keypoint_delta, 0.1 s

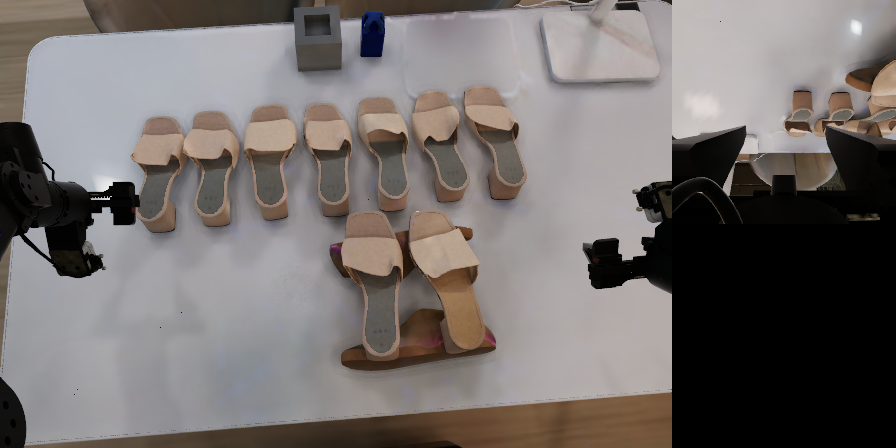R 379 597 173, -6 85 53, -99 -1 -10, 76. L -353 657 258, 0 93 36, 100 -1 1, 75. Camera 804, 0 95 32, 100 0 0

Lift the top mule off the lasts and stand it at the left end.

done
